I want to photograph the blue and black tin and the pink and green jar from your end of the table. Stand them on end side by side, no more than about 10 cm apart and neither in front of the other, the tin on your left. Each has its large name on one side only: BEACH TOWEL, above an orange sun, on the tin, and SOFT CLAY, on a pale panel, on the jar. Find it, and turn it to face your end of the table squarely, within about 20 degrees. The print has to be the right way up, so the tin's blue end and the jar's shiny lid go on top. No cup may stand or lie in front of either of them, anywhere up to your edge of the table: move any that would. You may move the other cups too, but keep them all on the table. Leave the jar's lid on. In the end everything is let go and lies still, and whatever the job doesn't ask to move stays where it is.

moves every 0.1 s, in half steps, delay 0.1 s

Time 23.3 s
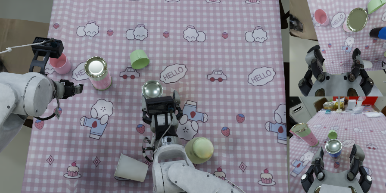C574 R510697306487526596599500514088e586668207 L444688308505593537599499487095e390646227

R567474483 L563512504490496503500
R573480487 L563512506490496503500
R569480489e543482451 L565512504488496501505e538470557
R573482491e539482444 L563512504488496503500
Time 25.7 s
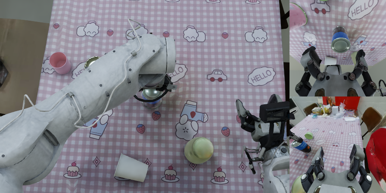C574 R573681299487526596599500514088e622631179 L503701308500600501600500505115e443628258

R516502496 L507500509500500502500
R510500497 L504500504
R506502499
hold
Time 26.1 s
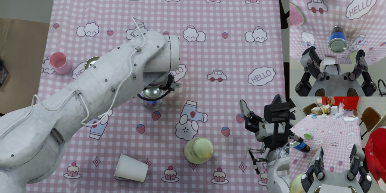C574 R575681299487526596599500513088e623629178 L505702309500600500600500505115e446626258

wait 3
L502514500
L502528500
L502550498
L502558498
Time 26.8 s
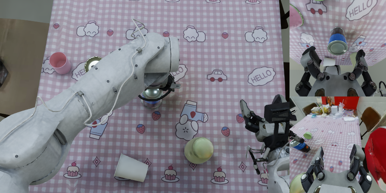C574 R576681299487526596599500514088e623629178 L505705310500600500600500505115e448627257

L501542494
L502528496
L502524500
L500522498
